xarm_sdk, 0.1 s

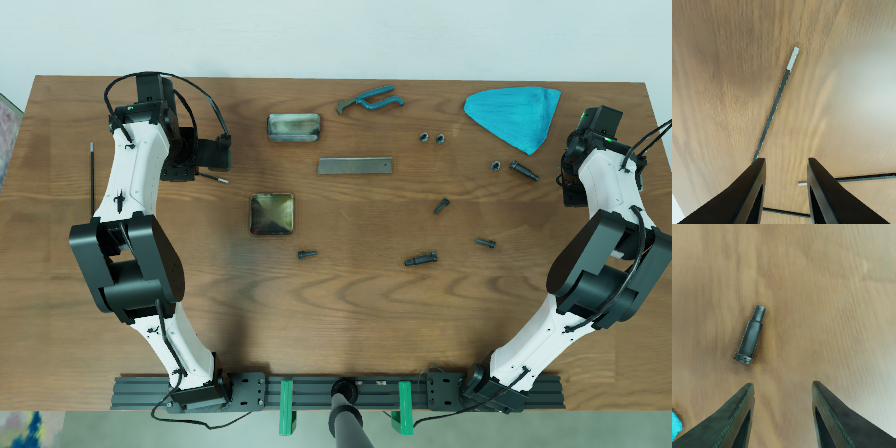R 399 -507 96, 7 -53 -85, -99 6 -12, 36. L 443 329 122, 22 7 -97, -97 -4 -22, 27. Camera 33 34 909, 34 -2 -94, 0 -100 2
right.set_servo_cartesian([399.0, -506.6, 96.0, -171.9, -31.3, -97.9])
right.set_gripper_position(336)
left.set_servo_cartesian([443.2, 328.7, 121.6, -167.2, 3.6, -86.8])
left.set_gripper_position(251)

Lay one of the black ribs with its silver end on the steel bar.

right.set_servo_cartesian([418.6, -538.9, 92.8, -169.2, -33.7, -108.4])
right.set_gripper_position(332)
left.set_servo_cartesian([467.5, 340.0, 107.1, -170.5, 5.2, -95.7])
left.set_gripper_position(245)
